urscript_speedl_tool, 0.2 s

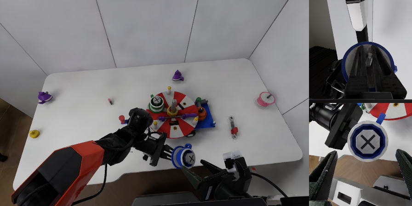R 115 479 75, -53 52 66, 83 49 28, 73. L 74 536 111, 91 22 -34, 36 -4 93, 8. Camera 688, 0 86 51, 100 0 0

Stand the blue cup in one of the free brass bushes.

speedl(in_tool([-0.003, -0.008, 0.098, -0.01, 0.00, 0.00]), a=5) # right
rq_move(55) # right
speedl(in_tool([0.000, 0.000, 0.000, 0.00, 0.00, 0.00]), a=5) # left
rq_move(255) # left
